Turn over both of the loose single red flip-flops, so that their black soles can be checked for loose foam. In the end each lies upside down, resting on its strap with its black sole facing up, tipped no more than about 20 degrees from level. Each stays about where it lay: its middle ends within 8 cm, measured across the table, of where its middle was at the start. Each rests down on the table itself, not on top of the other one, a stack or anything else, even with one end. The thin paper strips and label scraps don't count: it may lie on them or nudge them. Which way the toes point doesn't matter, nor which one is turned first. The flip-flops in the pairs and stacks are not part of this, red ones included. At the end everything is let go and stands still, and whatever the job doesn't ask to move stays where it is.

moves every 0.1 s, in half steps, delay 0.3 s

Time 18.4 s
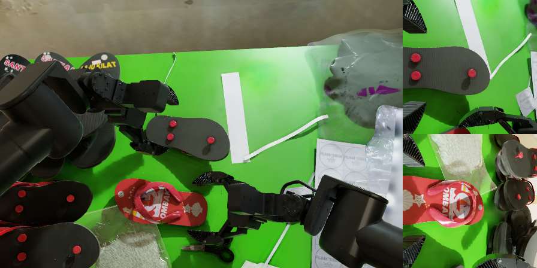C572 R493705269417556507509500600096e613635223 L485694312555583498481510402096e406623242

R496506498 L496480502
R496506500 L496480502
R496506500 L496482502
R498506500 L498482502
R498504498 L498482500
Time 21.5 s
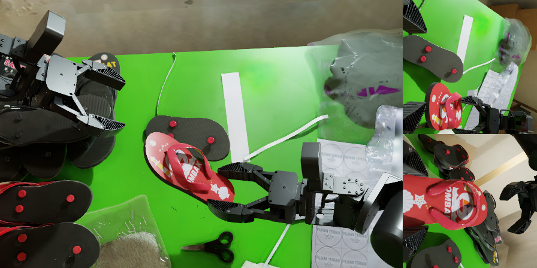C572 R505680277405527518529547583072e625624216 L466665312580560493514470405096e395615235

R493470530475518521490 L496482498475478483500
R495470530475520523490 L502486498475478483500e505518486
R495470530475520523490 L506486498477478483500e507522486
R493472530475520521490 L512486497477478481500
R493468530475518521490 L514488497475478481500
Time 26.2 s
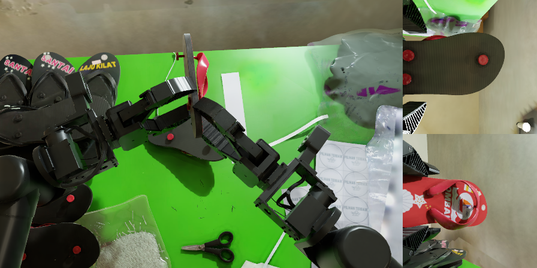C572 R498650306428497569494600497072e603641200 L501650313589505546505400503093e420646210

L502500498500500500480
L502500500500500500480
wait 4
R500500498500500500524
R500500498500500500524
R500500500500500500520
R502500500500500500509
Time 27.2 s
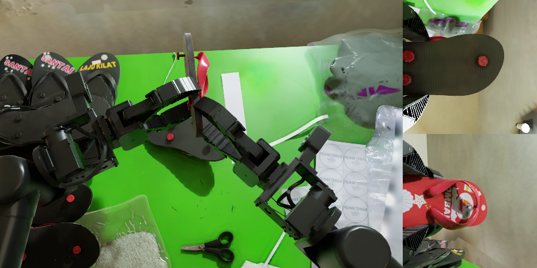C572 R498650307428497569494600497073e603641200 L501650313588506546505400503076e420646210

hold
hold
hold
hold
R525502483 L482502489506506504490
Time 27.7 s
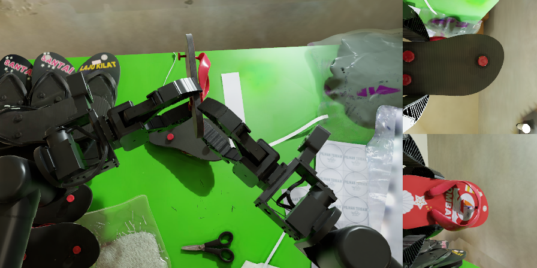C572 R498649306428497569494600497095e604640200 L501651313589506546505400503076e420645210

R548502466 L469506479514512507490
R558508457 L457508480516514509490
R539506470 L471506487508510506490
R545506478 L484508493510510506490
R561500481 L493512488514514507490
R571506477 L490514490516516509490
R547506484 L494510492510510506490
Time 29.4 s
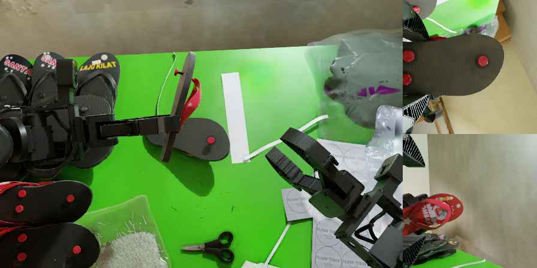C572 R530650294428497569493600498095e628613192 L492659302598513513517410461076e408635222

L495522478525528513490
L495524478525528513490
L495524480525526515490
L493524478525526515490
L493522478525528513490
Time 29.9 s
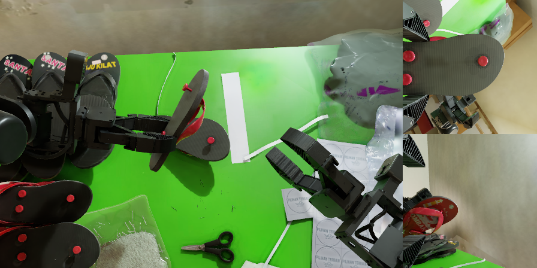C572 R530650294428497569493600498095e628613192 L490665297597525494516424436076e403630227

L493524478523528513490
L493524480525526513490
L493524480525526513490
L493524478525526515490
L493524478525526515490
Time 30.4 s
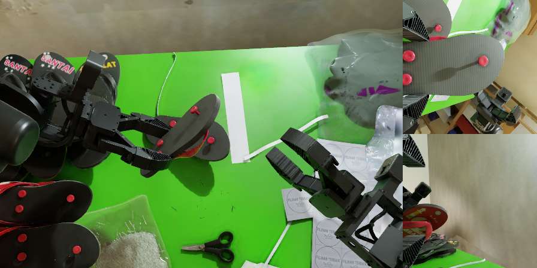C572 R530650294428497569493600497095e628613192 L488671292589540480507444418076e401626231

L493522478525528513490
L493524478525528513490
L491524478525526513490
L491524478523526513490
L493534480523526515490
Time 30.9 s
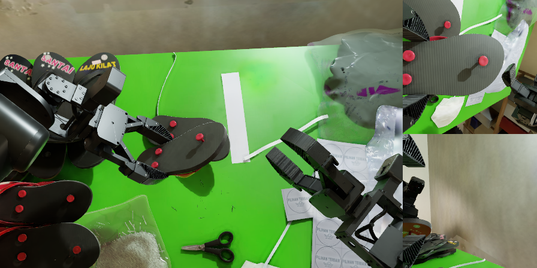C572 R530650294428497569493600497095e628613192 L486678287577557472491465407076e399623232

L493542484525526515490
L495556488523526513490
L496566492520524511490e516520501
L498554494514516509490e516520499
L498546494508510506490
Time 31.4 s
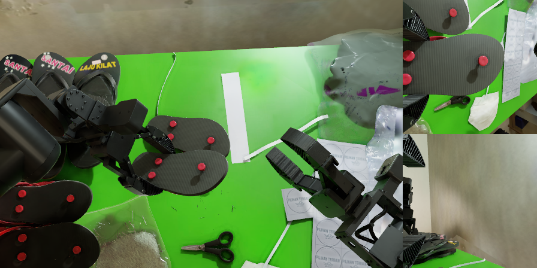C572 R530650294428497569493600497095e628613192 L483687283561573471472486405076e398622232

L498542500508508504490
L498538500506506504490
L498532500504506504490
L500526500504504502490
L500520502504504502490
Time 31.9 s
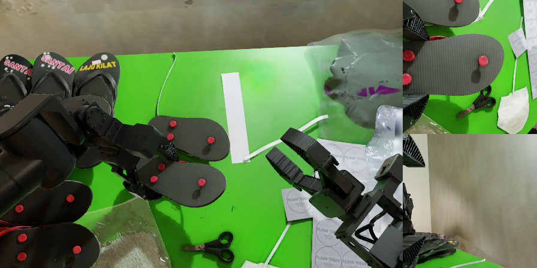C572 R530650294428497569493600497095e628613192 L483699283553581473461495408076e401625233

L498518500
L498518498502502502490
L498518500502502502490
L500518500502504502490
L500512500
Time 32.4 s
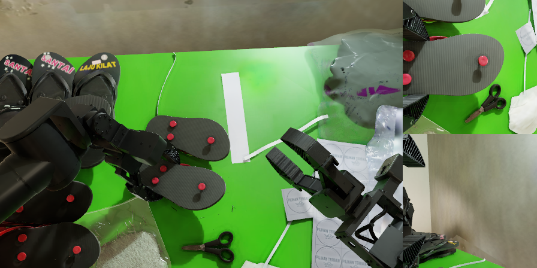C572 R530650294428497569493600497095e628613192 L483704284550582474458497410076e403627233

L498504500
hold
hold
hold
L498502500500500500516
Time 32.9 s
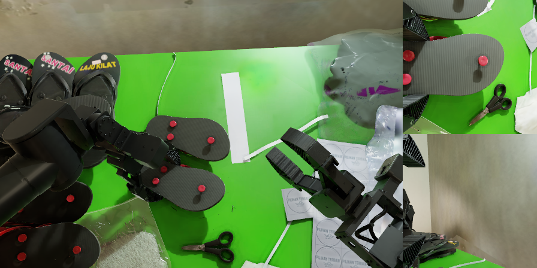C572 R530650294428497569493600497095e628613192 L483706284549583474456498410076e404627234

L498502500500500500516
L498502500500500500513
L500502500500500500506
hold
hold
hold
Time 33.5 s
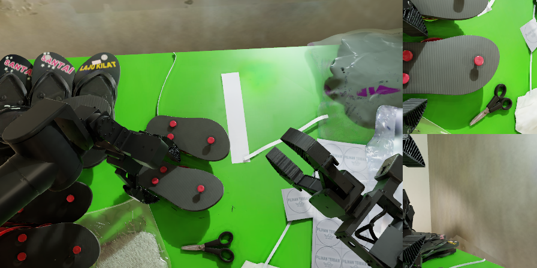C572 R530650294428497569493600497095e628613192 L483707284549583474456498410090e404627234

hold
L492456504
L484412509
L479388519
L481390519
L489434512
L498476508
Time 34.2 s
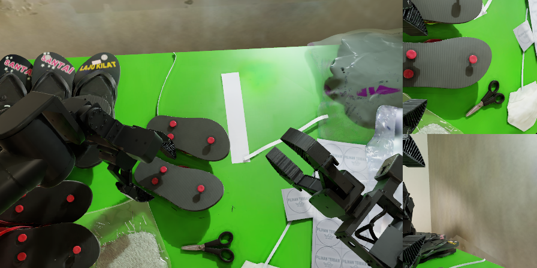C572 R530650294428497569493600497095e628613192 L480696284549583473456497410091e401624233

hold
hold
hold
hold
hold
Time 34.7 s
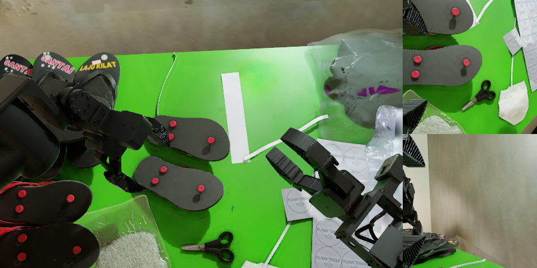C572 R530650294428497569493600497095e628613192 L478685286549583474456498410091e397620234

hold
hold
hold
hold
hold
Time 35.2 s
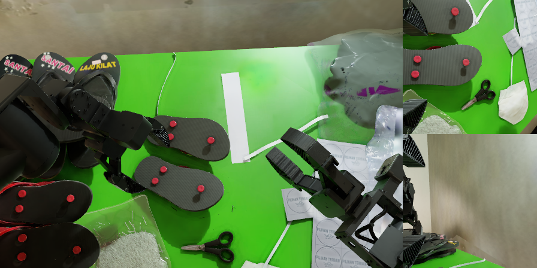C572 R530650294428497569493600497095e628613192 L478685286549583474456498410091e397620234

hold
hold
hold
hold
hold
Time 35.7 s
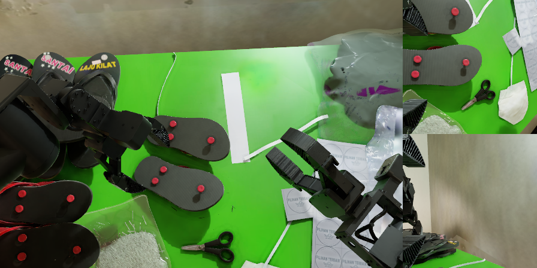C572 R530650294428497569493600497095e628613192 L478685286549583474456498410091e397620234

done
